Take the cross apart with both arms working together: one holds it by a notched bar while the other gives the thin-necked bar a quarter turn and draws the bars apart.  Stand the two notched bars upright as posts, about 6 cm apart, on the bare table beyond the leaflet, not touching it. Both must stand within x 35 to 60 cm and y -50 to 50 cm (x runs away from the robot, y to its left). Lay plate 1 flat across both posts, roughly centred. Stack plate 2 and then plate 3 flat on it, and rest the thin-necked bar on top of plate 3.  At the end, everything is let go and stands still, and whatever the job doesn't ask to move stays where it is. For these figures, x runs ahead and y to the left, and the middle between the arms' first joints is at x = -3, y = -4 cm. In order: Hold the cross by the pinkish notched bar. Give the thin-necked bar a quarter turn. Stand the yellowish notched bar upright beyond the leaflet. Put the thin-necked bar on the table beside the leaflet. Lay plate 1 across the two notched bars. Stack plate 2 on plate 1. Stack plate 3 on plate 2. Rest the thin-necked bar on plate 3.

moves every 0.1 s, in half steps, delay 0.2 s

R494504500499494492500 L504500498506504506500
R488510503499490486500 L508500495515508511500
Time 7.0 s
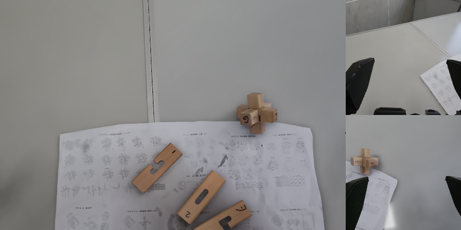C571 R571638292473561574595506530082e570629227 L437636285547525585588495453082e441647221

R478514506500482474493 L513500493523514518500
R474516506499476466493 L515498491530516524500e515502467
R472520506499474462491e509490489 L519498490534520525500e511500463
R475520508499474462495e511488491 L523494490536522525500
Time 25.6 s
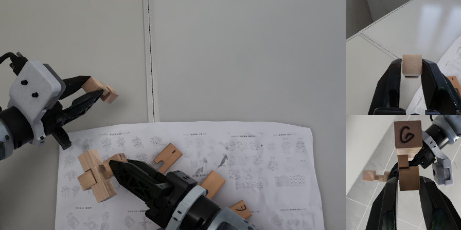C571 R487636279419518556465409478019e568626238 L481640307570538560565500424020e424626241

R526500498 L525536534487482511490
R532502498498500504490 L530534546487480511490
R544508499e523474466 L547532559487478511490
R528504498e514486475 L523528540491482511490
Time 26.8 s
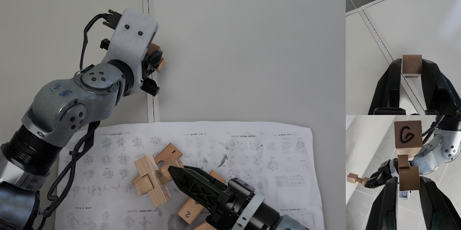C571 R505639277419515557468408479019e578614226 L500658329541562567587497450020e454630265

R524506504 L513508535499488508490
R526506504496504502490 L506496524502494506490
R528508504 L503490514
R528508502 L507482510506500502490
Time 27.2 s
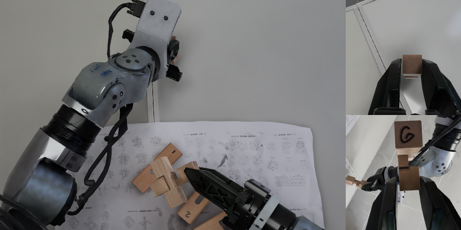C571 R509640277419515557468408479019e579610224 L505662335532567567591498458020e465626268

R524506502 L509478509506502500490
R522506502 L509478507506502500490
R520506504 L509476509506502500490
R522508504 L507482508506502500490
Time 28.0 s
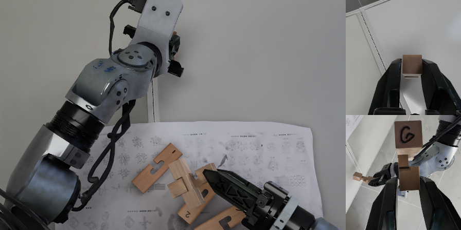C571 R515641277419515557469407480019e579607223 L505661336532566568591499458020e466625269

R508504503
R508504503
R508504505
R506502506
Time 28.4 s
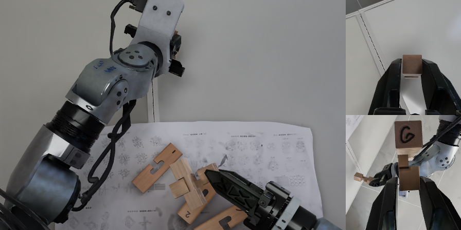C571 R515641277419515557469407480019e579606223 L506660336532565569591499458020e466625269

R504502502
hold
hold
hold
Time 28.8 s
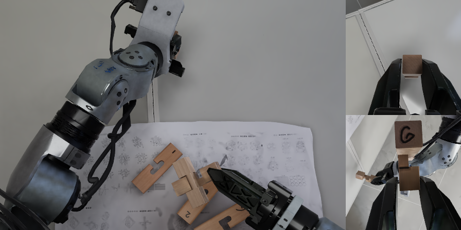C571 R516641277420515558469407481019e579606223 L506660336532565568591499458019e466625269

hold
L498504500
L498508500
L498512500498500502490
L498516502
L498518502496500502490
L498512504
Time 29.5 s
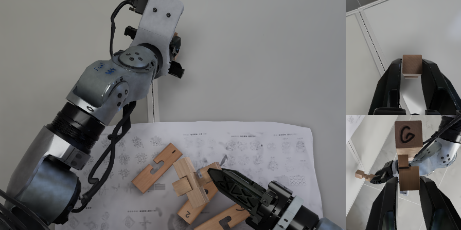C571 R516641277420515558468407481019e579606222 L505662336532566568591500458019e466625269

L498508504
L498504502
L498504500
L498504500
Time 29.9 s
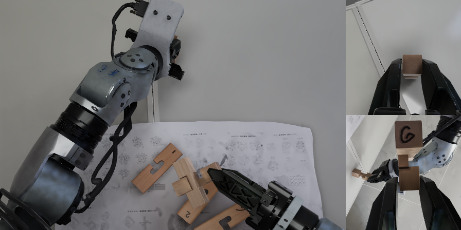C571 R516641277420515558468407481019e579606222 L505664336532567567591499458019e467625269

L498504500498500502516
L498504498498500502516
L498502498498500502513
hold
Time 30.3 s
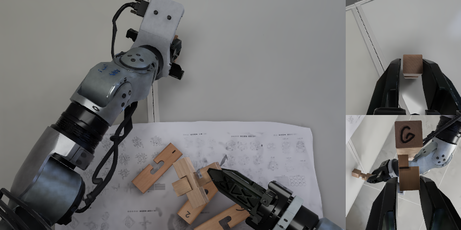C571 R516641277420515558468407481019e579606222 L505665336532567567591499458027e467625269

hold
L500496502
L500496502
L491478483
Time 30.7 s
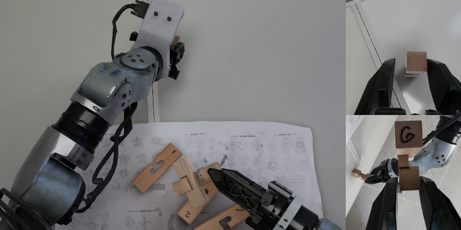C571 R516641277420515558468407481019e579606222 L505665336531568567591500458034e466626268

L481460463
L479454439507510491506
L484460427513520483506
L489466441515520483500
R499506516500500498490 L494466442518524479518
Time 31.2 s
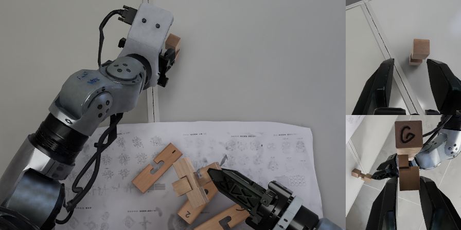C571 R516641277420515558468407481019e579606223 L500661330532566568590501456038e459630265

R498510532502500494490 L483474439522526474518
R498520556501498490490 L475476432526530470513
R499524568499498486490 L483466433530532468505
R502528576499498486490 L483466441532530469500
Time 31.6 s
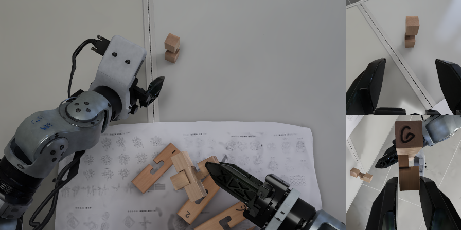C571 R515642281420516557467408480019e579608225 L495658318548555568583496445057e445636255

R504530576499500484490 L486470447532530469500
R504532578499500484490 L495478462532530469500
R504530578501500484490 L500486472532530471500
R506522552499500488490 L497496488521516482500
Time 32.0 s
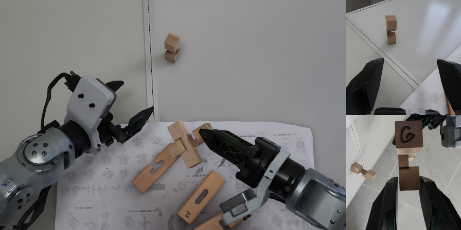C571 R514646293420522556460411478019e576613233 L493655307569535563570492429060e434638242

R508520548501500488490 L501506492517514487509e517520483
R504516546501500490490 L510512493515516485509
R502512552503500490490 L506520498515514485505
R507508534501500492490 L496516498510508493500
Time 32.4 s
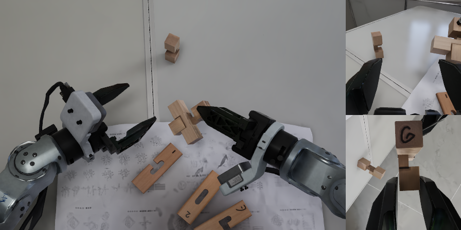C571 R514650301421527555455413479019e572616239 L494653304580518557559494420064e434640237

R504504530502500494490 L500514498508508493514
R500502528504500496490 L504514496506508494514
R498500530504500496490 L504514500506506494508
R502500528 L502514498506506494500
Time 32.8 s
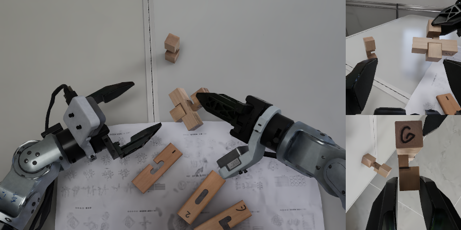C571 R514653308422531554451415478019e569617245 L496655304586507551551496414077e438644238

R502498524504500496490 L500512498504504496500
R502498522 L500512496504504496500
R500496520 L500512496504504496500
R500496522504498498490 L502510496504504496500
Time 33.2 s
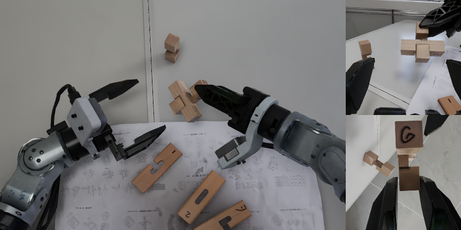C571 R514654311423532554450417478019e567617247 L497656304588502548548498412081e441645239

R500494520 L500512498502504496500
R501494514 L498510496
R501492510 L496510496
R499490508 L496506496
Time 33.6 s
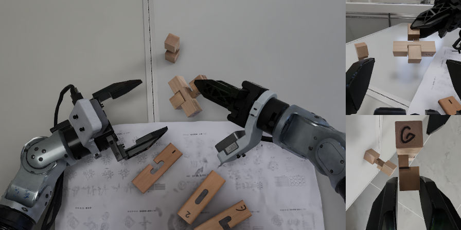C571 R514655314423533554449417477019e565618249 L498657304589498545545499411081e443645240

R499490508 L496508496
R497488508 L496508496
R498492506 L496508496
R500494504 L498504498
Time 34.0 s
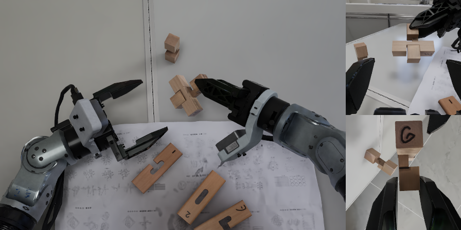C571 R514655314423533554448418476019e565618250 L498657304590498544544499410081e443646241

R500496502
R498496502
R498496502
hold
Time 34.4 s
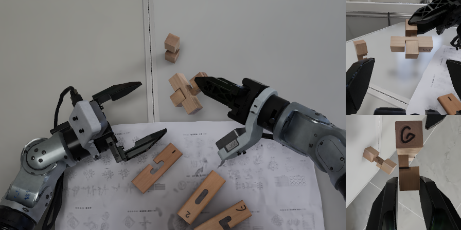C571 R514654314423533554448418476019e564617250 L498658303590498545544499410081e443646240

hold
hold
L527498512498498502500
L554496524
L571498531496500506500
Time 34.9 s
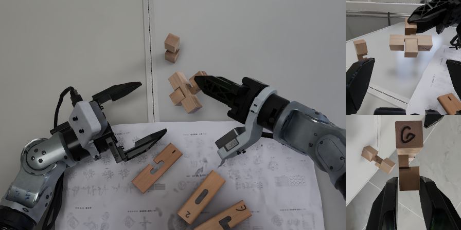C571 R514654315422532554449418476019e564617250 L498658303589498545545499410081e443646240

L558504528496500506500
L546510523496500506500
L529508514
L517506507
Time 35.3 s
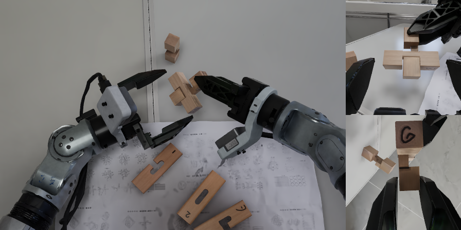C571 R514654315423532554448418476019e564617250 L509656308589499545545498411081e449646245

L508502501
L506498502
L506496502502502502460
L506496502502502502460
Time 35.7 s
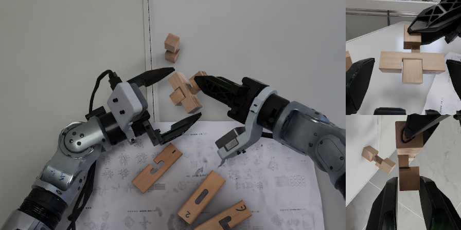C571 R514654315423532554448418476019e564617250 L511658310589501546546497411081e452646247

L506498500502502502460
L504498500500502500460
L502498500500502500460
L502500500500500500460
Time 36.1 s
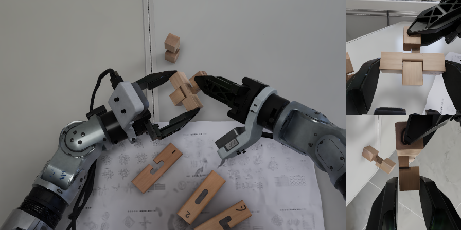C571 R514654315423533554448418476019e564617250 L512657310589501545545498411065e452646248

L496492498
L490482495
L475472486
L462466479
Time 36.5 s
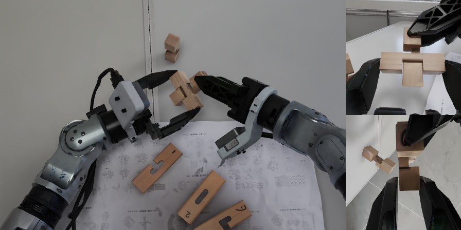C571 R514654315423533554448418476019e564617250 L511657310589502545545499411065e451645247

R496502502503500492490 L446488482494496504490
R494504504509500483490 L439514489489490513490
R492506505509500483490 L450520496489490513490
R488510505512498477490 L456522505485488517490
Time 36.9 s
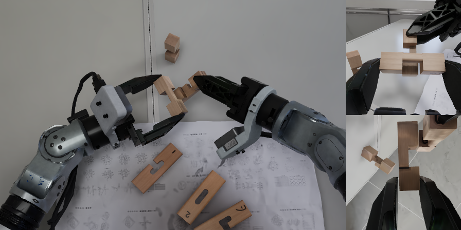C571 R514654315423533554448418475019e564617250 L506655307589504545545499411065e445645244

R485514509516496469490 L455526514480484524490
R479514510521494460490 L447536516474480532490
R481518510523496458490 L447538516474480532490e484488503
R481518510523496458490 L447536516474480532490e490488507
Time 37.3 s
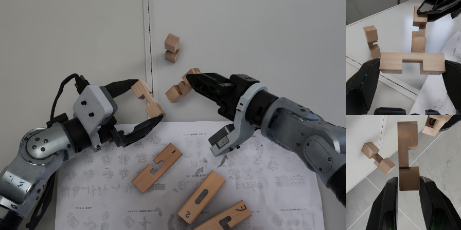C571 R511654316428540556436430467019e563617251 L496661308583523551553497415065e439642242

R481516510523496460490 L443534520477480534490
R488510507516498473490 L459522513486486523490
R492510505514498475490 L463522511486486521490
R490510507512498475490 L465522511485488519490
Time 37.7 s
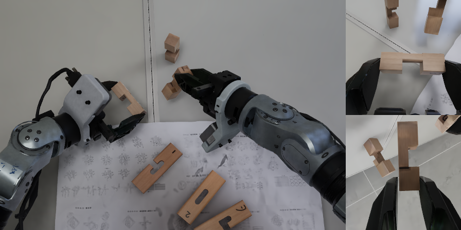C571 R507657318436548560424452457019e561616254 L488667310570546555563496422065e437640244

R487510507514496475490 L465520511486488521490
R494508504511498481490 L472516506489490515490
R494510506512498479490 L480510504494494506490
R490508507514498475490 L488502503
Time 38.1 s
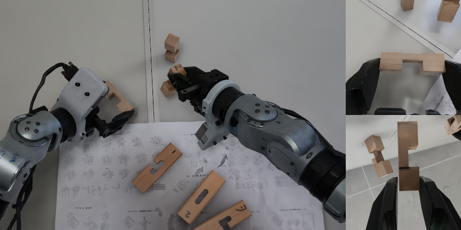C571 R505658319441551563419465453019e559616255 L483671312561558555568498426065e436638246

R489508509514498473490 L492498505
R496508506511500481490 L494498504
R496508504509498483490 L494498502
R496510504511498481490 L494496504
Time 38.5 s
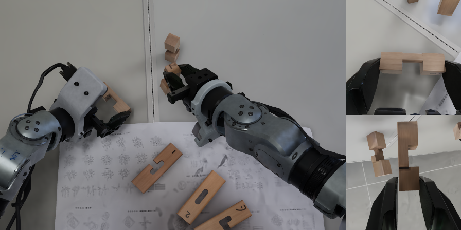C571 R503658320447553566416478450019e557616257 L482672312558560555569499428065e436638247

R492508507512498479490 L494496502
R494510506512498477490 L496498502
R500506506509500483490
R504506504503500490490
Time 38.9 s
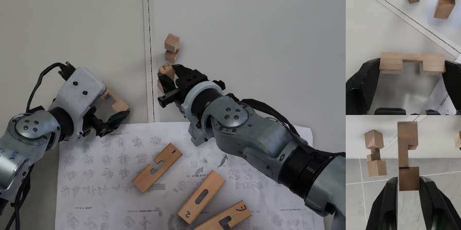C571 R501659321450554568416490447019e555616258 L481672313558560555569499428065e436638247

R506504504
R504502504
R504504504
R504504502
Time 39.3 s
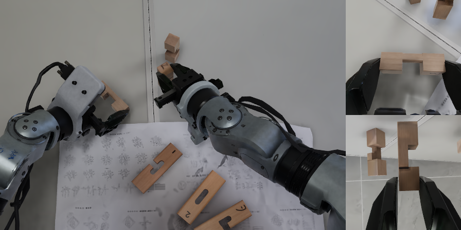C571 R501660321453555569416495446019e553615259 L481672313558560555569499428065e436638247

R504502502
hold
hold
R502508500 L498506500498498502490
